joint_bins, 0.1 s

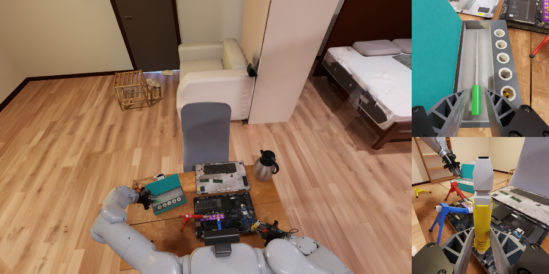R joints -9 34 -48 -127 42 -25 28, 199 -213 167, 59 72 -37, 76 -64 -3, 18. L joints -11 -38 71 -60 -78 -27 -50, 442 358 80, 22 -58 -79, -95 -32 -3, 23. Camera -90 41 1251, 66 -3 -75, -9 -100 -3

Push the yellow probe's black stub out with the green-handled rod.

126 132 131 132 129 125 132 0 128 128 128 128 128 128 128 70
